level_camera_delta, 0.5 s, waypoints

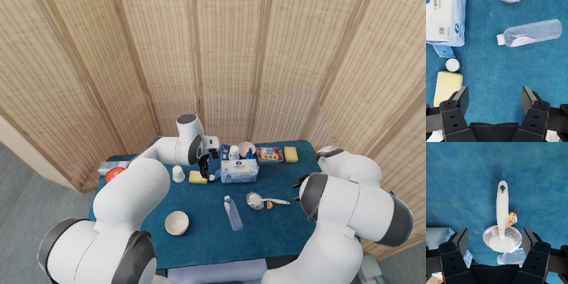R 397 968 515, -60 79 9, -11 3 -99, 58. L -51 802 545, 16 99 1, 8 0 -100, 58. Camera 1099, -2 74 67, 100 3 0

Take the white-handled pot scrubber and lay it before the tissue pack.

R501497490496500498499 L500500500500500500501
